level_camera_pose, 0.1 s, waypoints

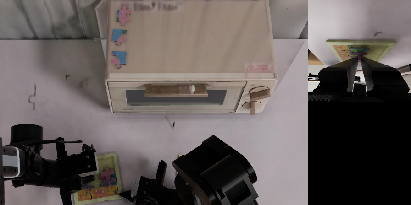R -66 1100 262, -92 34 19, -21 0 -98, 0. L -147 1092 300, 63 77 12, -19 0 98, 7. Camera 1112, 0 91 41, 100 0 0
R483775316408534519479500402000 L463773325563577512481500598007

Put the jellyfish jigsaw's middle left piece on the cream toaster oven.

R483775316408535520479500402000 L463771325563577512481500598000
